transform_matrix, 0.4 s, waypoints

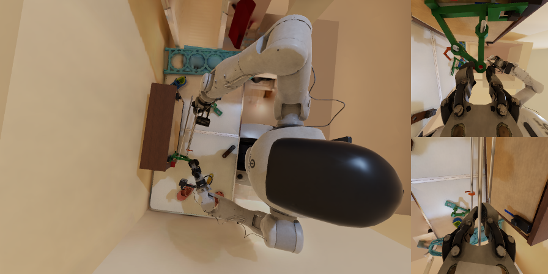R 390 -226 302, 29 33 -90, 96 -9 28, 7. L 386 59 243, 49 -87 -3, 8 1 100, 25. Camera 323 -55 1189, 1 -4 -100, -99 -12 0
right matrix: -0.013 0.957 0.290 0.390 0.941 -0.086 0.328 -0.226 0.338 0.277 -0.899 0.302; gripper: 0.007
left matrix: 0.870 0.079 0.487 0.386 0.488 0.009 -0.873 0.059 -0.073 0.997 -0.030 0.243; gripper: 0.025

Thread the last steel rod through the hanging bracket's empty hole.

right matrix: -0.021 0.958 0.287 0.401 0.942 -0.077 0.326 -0.204 0.335 0.277 -0.901 0.300; gripper: 0.000
left matrix: 0.870 0.079 0.487 0.385 0.488 0.010 -0.873 0.058 -0.073 0.997 -0.030 0.244; gripper: 0.012
